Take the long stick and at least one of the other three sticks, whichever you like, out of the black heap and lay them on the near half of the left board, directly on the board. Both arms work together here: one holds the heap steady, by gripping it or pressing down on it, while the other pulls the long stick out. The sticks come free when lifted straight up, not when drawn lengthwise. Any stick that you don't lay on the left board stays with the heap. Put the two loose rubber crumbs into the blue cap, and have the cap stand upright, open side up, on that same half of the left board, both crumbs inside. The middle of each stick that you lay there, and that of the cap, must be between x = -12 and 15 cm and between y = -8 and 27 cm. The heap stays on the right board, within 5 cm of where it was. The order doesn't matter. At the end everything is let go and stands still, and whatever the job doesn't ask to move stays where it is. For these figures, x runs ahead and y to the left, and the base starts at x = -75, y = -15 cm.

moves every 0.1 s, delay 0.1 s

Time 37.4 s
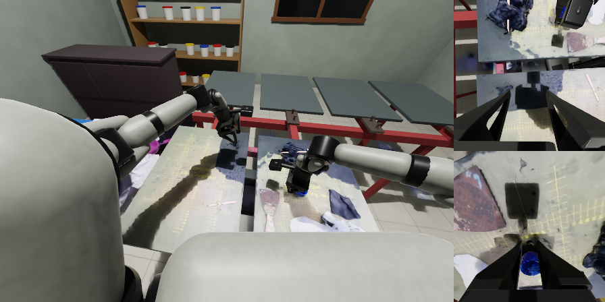C546 R564639332494600503544500590027e613552277 L513610374547587488477499403064e445555300

R499503499500499500479
R497503496498499501492
R496501495
R498500496
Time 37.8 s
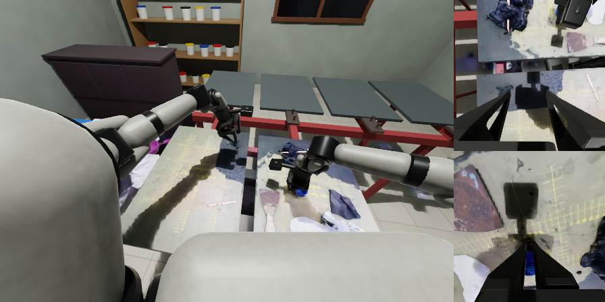C546 R564639333495600504544499590011e613552277 L513610374547587488477499403064e445555300

R498500496
R498491497
R498482497
R503469497500499501490
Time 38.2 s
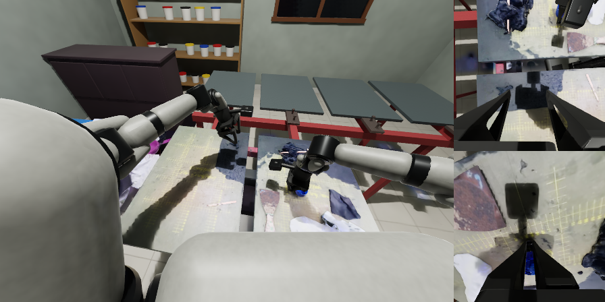C546 R564638332494600503543500590011e614550276 L513610374547587488477499403064e445555300

R510460497501498501490
R522473493502494503490
R530490491503490505490
R525510488500494502490
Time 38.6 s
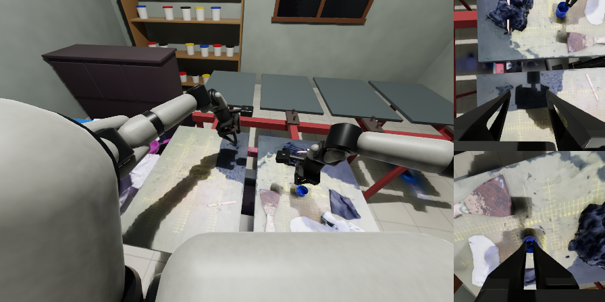C546 R568626331489599505537499593011e617540271 L513610374547587488477499403064e445555300

R513519491499498500490
R499513497
R499504499
hold
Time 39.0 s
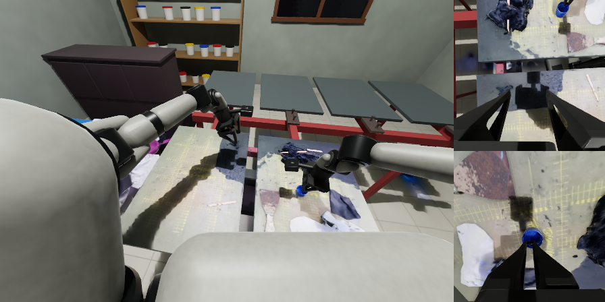C546 R573632327488599503534501594011e619537267 L513610374547587488477499403064e445555300

hold
hold
hold
hold
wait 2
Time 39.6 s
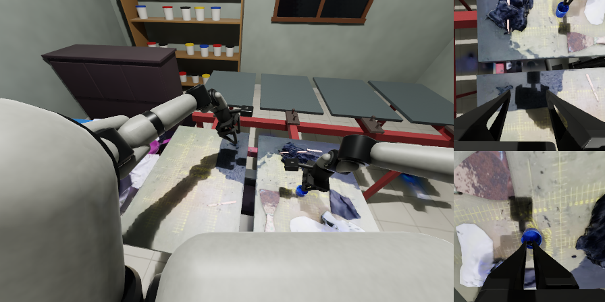C546 R573631328487599504533500594011e619537267 L513610374547587488477499403064e445555300

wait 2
R501504502
R502508505
R501510503
R498511500
R497506500499500501514
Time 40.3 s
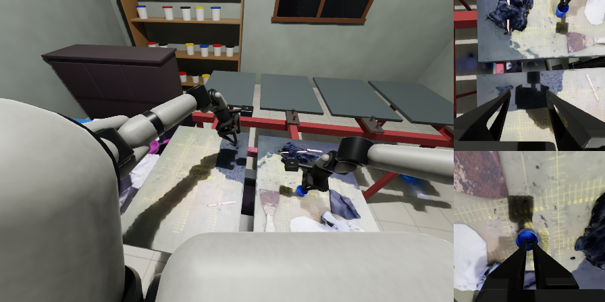C546 R574634330488599505533500594011e619539268 L513610374547587488477499403064e445555300

R498502499499500501506
hold
hold
hold
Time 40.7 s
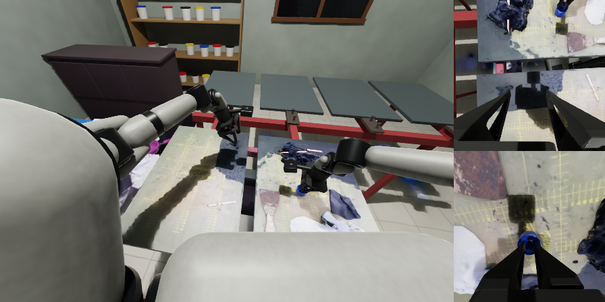C546 R573636329488599504533500594016e619540268 L513610374547587488477499403064e445555300

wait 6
R501486501500501500500
R502473501
R514472512500508499500
R528480521500516497500
